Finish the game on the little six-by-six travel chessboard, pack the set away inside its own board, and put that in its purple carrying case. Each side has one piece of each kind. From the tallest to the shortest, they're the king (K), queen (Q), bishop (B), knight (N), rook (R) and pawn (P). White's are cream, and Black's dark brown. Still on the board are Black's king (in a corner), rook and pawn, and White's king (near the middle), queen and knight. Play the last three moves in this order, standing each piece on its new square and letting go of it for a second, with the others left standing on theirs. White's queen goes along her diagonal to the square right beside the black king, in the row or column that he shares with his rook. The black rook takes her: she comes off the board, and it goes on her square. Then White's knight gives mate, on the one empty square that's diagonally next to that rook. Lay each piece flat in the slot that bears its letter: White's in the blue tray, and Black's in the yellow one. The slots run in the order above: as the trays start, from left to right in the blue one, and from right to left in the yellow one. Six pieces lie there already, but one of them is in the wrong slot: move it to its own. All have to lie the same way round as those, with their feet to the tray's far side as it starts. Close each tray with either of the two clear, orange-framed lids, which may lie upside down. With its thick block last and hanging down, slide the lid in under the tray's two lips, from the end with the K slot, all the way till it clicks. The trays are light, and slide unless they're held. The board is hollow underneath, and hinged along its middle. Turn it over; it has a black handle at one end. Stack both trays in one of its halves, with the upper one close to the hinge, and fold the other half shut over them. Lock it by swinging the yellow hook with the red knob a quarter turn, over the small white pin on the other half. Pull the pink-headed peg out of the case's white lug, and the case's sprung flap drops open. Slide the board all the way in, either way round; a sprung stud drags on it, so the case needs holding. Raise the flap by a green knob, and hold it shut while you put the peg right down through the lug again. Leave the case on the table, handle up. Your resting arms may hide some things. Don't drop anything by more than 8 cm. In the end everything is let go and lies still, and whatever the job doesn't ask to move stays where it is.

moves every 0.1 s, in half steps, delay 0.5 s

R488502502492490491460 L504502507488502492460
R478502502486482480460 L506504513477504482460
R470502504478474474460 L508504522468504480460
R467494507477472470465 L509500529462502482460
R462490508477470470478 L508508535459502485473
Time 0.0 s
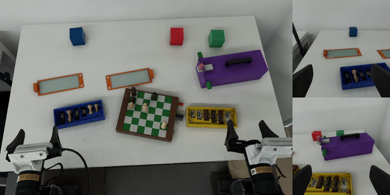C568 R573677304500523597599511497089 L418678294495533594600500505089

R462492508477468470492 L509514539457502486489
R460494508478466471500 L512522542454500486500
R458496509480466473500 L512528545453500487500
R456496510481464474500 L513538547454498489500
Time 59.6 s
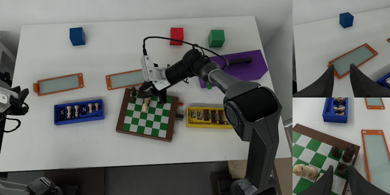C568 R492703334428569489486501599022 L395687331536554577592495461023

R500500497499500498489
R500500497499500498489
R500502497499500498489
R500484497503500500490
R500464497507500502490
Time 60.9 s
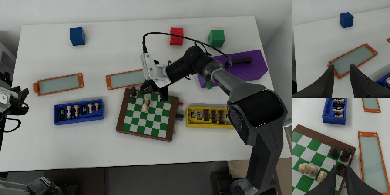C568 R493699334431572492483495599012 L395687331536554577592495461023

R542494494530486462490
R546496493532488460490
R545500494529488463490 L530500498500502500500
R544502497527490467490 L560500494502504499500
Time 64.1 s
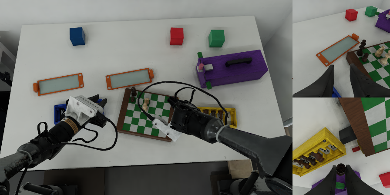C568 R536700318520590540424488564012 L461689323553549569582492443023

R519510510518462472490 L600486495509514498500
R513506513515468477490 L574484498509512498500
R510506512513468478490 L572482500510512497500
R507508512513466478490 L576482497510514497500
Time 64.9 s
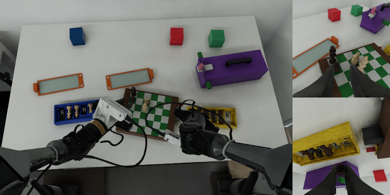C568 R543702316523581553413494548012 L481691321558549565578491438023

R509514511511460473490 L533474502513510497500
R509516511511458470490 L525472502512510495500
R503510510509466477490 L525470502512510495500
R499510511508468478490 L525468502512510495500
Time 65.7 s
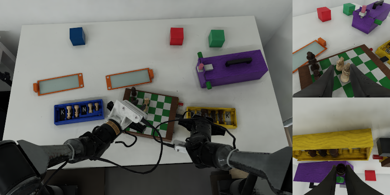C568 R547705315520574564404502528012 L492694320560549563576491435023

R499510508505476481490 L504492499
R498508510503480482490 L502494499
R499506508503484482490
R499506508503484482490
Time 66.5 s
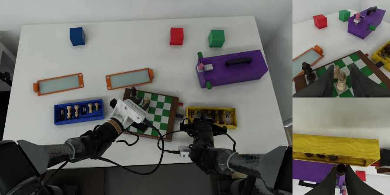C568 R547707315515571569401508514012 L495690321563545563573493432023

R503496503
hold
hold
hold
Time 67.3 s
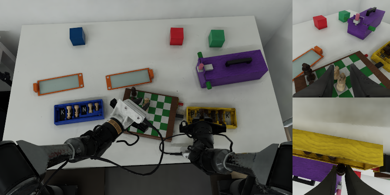C568 R547708316515568571401515507012 L495690321563545563573493432023

R492510506496498493490 L496550495491500510500
R494510505 L497548497491498510500
R497508505499500496490 L496546498492498509500
R497504505 L497542500492498509500
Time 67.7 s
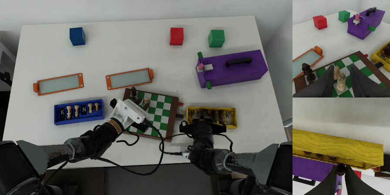C568 R547708317516568571401515507012 L495690321563545563573493432023

R494504508 L497538503492498506500
R495502509500502500490 L498532501492500506500
R495500509 L500528503494498505500
R496504511499502498490 L500522503495498504500
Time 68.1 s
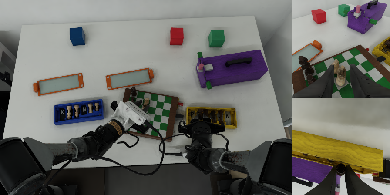C568 R547710317517569570402520505012 L495695320562549562573494432023

R496508514497500497490 L500518503
R497508513 L500512503
R495504509 L500510503
R492502506 L500510503
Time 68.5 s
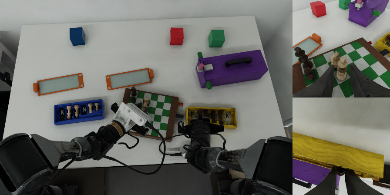C568 R547711317518569570402521505012 L495699320560552560573495432023

R493500504 L500510503
R493500504 L498508501
R493500504 L498506501
R494500502 L498504501
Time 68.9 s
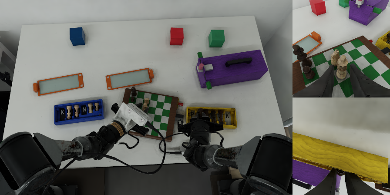C568 R548712318520569570403524505012 L495700320560553560573495432023

R496500501
hold
hold
hold
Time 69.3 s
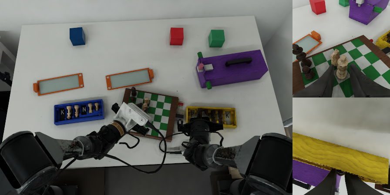C568 R547712319520569570403524505012 L495701320559554560573495432023

hold
hold
hold
R497500500500500500514 L500500500500500500477
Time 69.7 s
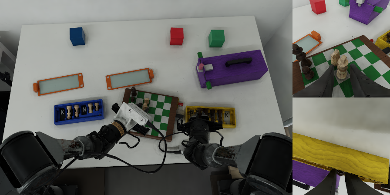C568 R547712319520569569403523505012 L495701320559554560573495432023

R497500500500500500507 L500500500500500500477
L500500500500500500486
L500500500500500500486
L500500500500500500486
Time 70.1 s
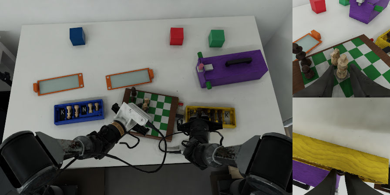C568 R547712319520569569403523505012 L495701320559554560573495432023

hold
hold
R502484499502502506500 L500482500503500497490
R502468499507502512500 L500464500506500492490
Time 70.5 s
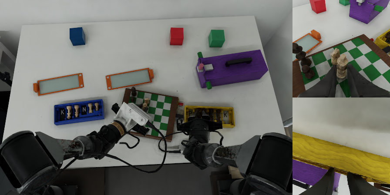C568 R547712319520569570403523505018 L495701320559554560573495432015

R501458502510504518500 L489458499510504499490
R506456501511506519500 L480460498512508505490
R507470499505514525500 L462480495514516523490
R509484498499524530500 L451498494515522534490
R506494498493530535500 L444506492517526543490
R501494502491532539500 L444510492517526546490
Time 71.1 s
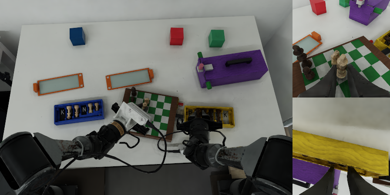C568 R546709319517569570402518505018 L495699320560553560573495432015

R494492502492532540500 L445508491517526546490
R490492503492532540500 L445510491516526547490
R485492504491532542500 L444512492516526547490
R484492506492532543500 L443514491516526547490
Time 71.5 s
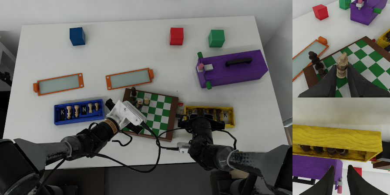C568 R545705319512570570401505513018 L489695321558555560569507428015

R478492505492530543500 L443514491514526545490
R475492505492528546500 L444514489513526547490
R470490504492528546500 L445516491513526547490
R465488505491528549500 L445518491511524548490
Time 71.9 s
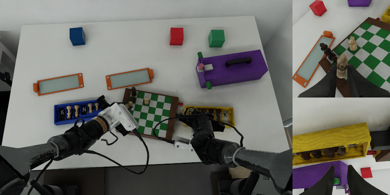C568 R544705319510576565405487530018 L481695321552563558554528421015

R460486508493528550500 L443518491510524546490
R455484509493526550500 L443520491508524548490
R450482508492524553500 L443520491507524549490
R445480509494524555500 L443522491507524549490
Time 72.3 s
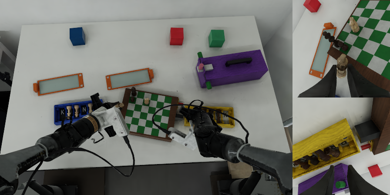C568 R542704319505580559416471546018 L473695321545569557533547418015

R441480510494524555500 L443520491506522547490
R436476511495522556500 L441520492506522547490
R433474514495522559500 L441520492506522547490
R430472516495522559500 L441520492504522546490
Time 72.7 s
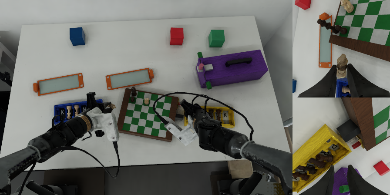C568 R539703320498583555433458561018 L465696321536574557509558419015

R426468517496522561500 L448520491502518537490
R423466520496522561500 L457520489502514530490
R419466521497522562500 L463522489494506531490
R418464524497522562500 L463520489488498533490
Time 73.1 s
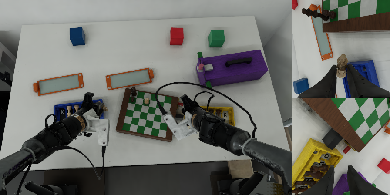C568 R534702320490584553450450571018 L460696321527577557486562423015

R415460526497522559500 L461520491488498533490
R415456529497524559500 L462516495493504529490
R426456530500522550500 L455516493494510531490
R436458530503520544500 L448516491495516535490
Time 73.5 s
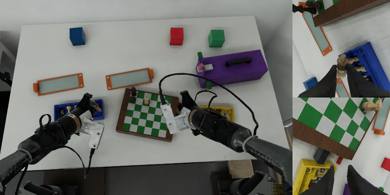C568 R527701320477584550476446580018 L454697321520578559464562430015

R443456529512510542500 L441518492496518542490
R445456530518504547500 L437520490494520546490
R447454531517506546500 L439520489491520549490
R449458527509508542500 L439520489491522552490
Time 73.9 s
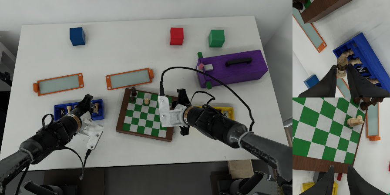C568 R519700321467582547499450586018 L452698321511581558453556432015

R437454524503512547500 L437518490492522553490
R421452521499516555500 L437518490492522553490
R407446523497520565500 L434518490491522555490
R404442525498522567500 L431520489489520556490
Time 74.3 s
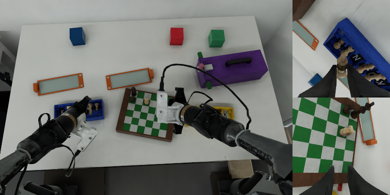C568 R514700322461578549510451586018 L446698321503581558436546439015

R407440528499526568500 L429520489488520557490
R411438530502528568500 L429522489486520558490
R414438535504530567500 L426522489485520560490
R420436538505532566500 L426520489483520561490
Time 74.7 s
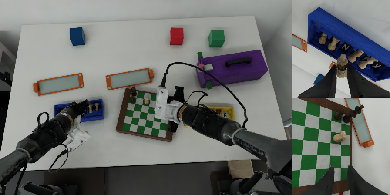C568 R512700324458575551521453586018 L441699321495581558420532449015

R425436541507536565500 L421518490484520562490
R432434541508538563500 L423516489483518561490
R448432541512532555500 L431512489487512550490
R458432543514532551500 L443508488489504537490
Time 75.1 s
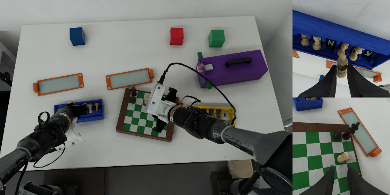C568 R502700324450570551541468585018 L436700320486579559409513461015

R462434542514532548500 L450506487492498528490
R465434542516532547500 L453508487494494524490
R471430540519526541500 L453508487494492524490
R476430540521526537500 L454508486492492522490
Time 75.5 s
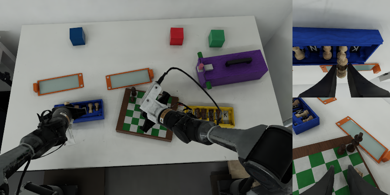C568 R492702325445563555561485578018 L431702320476578558404488476015

R479432541521528537500 L454508486492492522490
R481436542520532540500 L459506488495492519490
R482436541520530540500 L467504488497492515490
R485430541524524535500 L475502492496494511490
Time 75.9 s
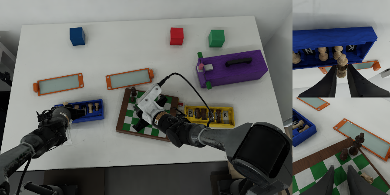C568 R489704326447560560572495569018 L430702321475577559403484480015

R488428539523518528500 L485500494498496507490
R491428536523512525500 L493500495
R491428536524510522500 L497500497
R490428535524510522500
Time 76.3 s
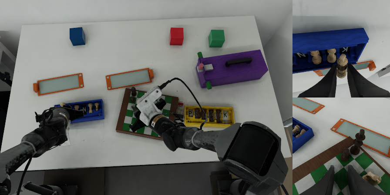C568 R488706326449557564579501562018 L427703320470576557405478479015

R488428533525508521500
R491432533524508519500
R493438529521508519500
R495450522517506514500
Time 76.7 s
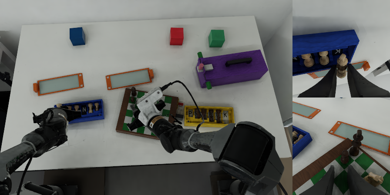C568 R487706327450555567582504557018 L425703319466575556406474478015

R497462515512504511500
R499476511508504506500
R499488506505502503500
R500494503
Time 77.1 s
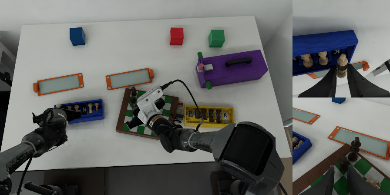C568 R487704329450552569582505556018 L424703319465575556406474477015

hold
hold
hold
R498514501499498496500 L502500496500506503490
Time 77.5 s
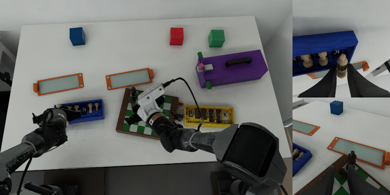C568 R486698331449545573584506554018 L424703319465576555406474477015

R497526505499498493500 L502502493501510504490
R495540504497498490500 L501506494499510506490
R496548501495498488500 L503506500498506504490
R497546500495498488500 L503508503
R499532498496498493500 L503512503494502502490
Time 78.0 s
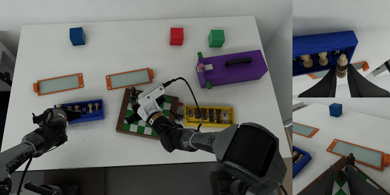C568 R486697332449543574584506554018 L424703319465576555406474477015

R502520499 L502518506493502504490
R502512499 L502522506491502502490
R500510497 L502520509491502502490
R500510497 L503510510
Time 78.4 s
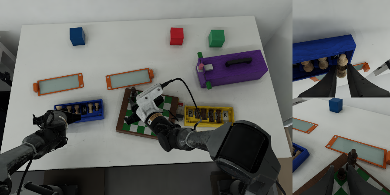C568 R485702332450546573584504554018 L424704318465575556406471481015

R500510497 L505510512496502501490
R499508498 L503512510
R500506500 L503512510496502501490
R500504500 L505506509
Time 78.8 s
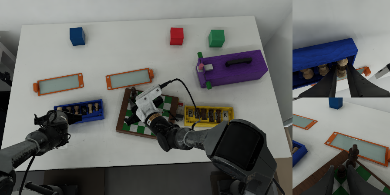C568 R485704332451547573584503554018 L424707317464577553407469482015

L505502509
L504502507
L502502506
L502502506
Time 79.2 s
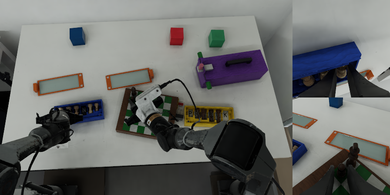C568 R485704332451548573584503555018 L424710318463578550407467484015

L502502506
L504502505
L503502503
hold
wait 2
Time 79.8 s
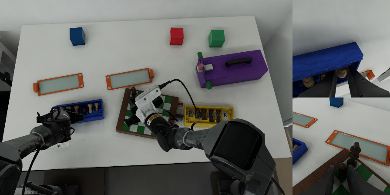C568 R485705332451548572583502555018 L424710318463578550407466484015

hold
R500500500500500500482 L502502499500500497514
R500500500500500500482 L503502500500500497507
R500500500500500500492
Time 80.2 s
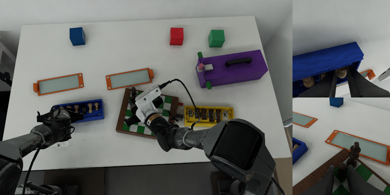C568 R485705332451548572583503555018 L424710319463578550407466484015

R500500500500500500492 L497496500
R500500500500500500492 L497496500
L497496500
L497496500
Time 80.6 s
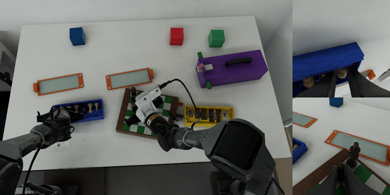C568 R485705332451548572583503555009 L425711319464579550407467485020

R500482500503500503492 L497478500508500501500
R502464499505500506492 L497462500514500498500
R502450499508494504492 L498452501518498493500
R503442497513488500492 L501452502519496489500
R509448495515478487492 L517466502518488477500
R515454493519470476492 L530482501514482467500
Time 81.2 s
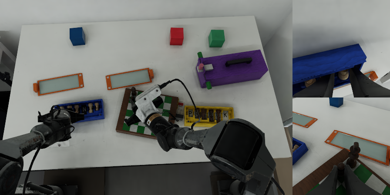C568 R485705332451548572583503555009 L425711319465579550407468485022

R521460491521466469492 L544492503512478459500
R527466488523466468492 L549494503510478453500
R531476487523466465492 L554492505510476450508
R537482488523468465492 L558492507510476450508
